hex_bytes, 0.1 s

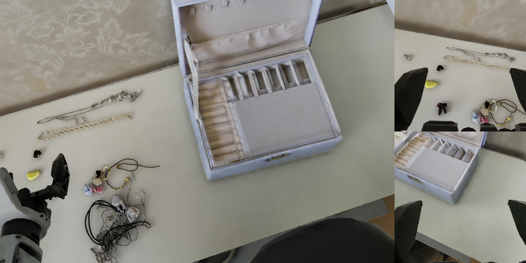R 313 566 173, -57 57 59, 74 5 67, 82. L -237 656 156, -10 48 87, 92 -28 26, 82. Camera 769, 0 95 31, 100 0 0

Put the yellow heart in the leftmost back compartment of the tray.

8008008008008008000007AF7CB84089676781C000
